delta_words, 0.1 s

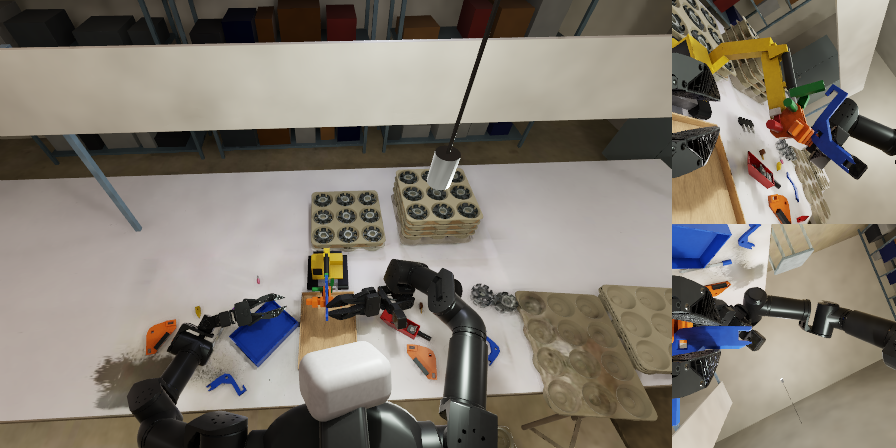R -20 982 461, -96 -10 -25, -1 -91 42, 24. L -189 1066 527, 94 7 32, 25 48 -84, 25. Camera 1258, 0 77 64, 100 0 0

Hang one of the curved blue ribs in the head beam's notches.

R left 1 down 3 near 2 tipaway 0 close 24 L right 0 open 1
